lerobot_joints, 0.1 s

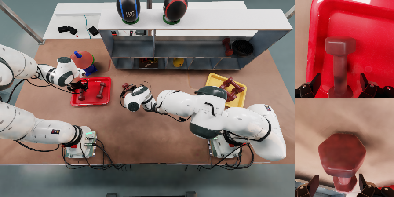R joints 83 58 -23 -82 -54 157 -88, 379 196 40, 66 25 -71, -48 87 -14, 77. L joints -5 6 11 -154 27 150 -35, 352 604 43, -16 21 -96, 27 -93 -25, 76. Camera -46 20 935, 35 1 -94, 0 -100 -1
{"right_j1.pos": 83.2, "right_j2.pos": 57.7, "right_j3.pos": -23.0, "right_j4.pos": -81.6, "right_j5.pos": -54.3, "right_j6.pos": 157.2, "right_j7.pos": -88.4, "right_grip.pos": 87, "left_j1.pos": -5.0, "left_j2.pos": 6.2, "left_j3.pos": 11.1, "left_j4.pos": -154.4, "left_j5.pos": 27.1, "left_j6.pos": 150.5, "left_j7.pos": -35.4, "left_grip.pos": 87}

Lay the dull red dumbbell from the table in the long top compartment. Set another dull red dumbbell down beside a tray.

{"right_j1.pos": 81.1, "right_j2.pos": 59.9, "right_j3.pos": -21.2, "right_j4.pos": -78.3, "right_j5.pos": -52.7, "right_j6.pos": 157.8, "right_j7.pos": -90.1, "right_grip.pos": 87, "left_j1.pos": -4.7, "left_j2.pos": 8.3, "left_j3.pos": 11.6, "left_j4.pos": -153.7, "left_j5.pos": 28.9, "left_j6.pos": 152.4, "left_j7.pos": -36.1, "left_grip.pos": 87}
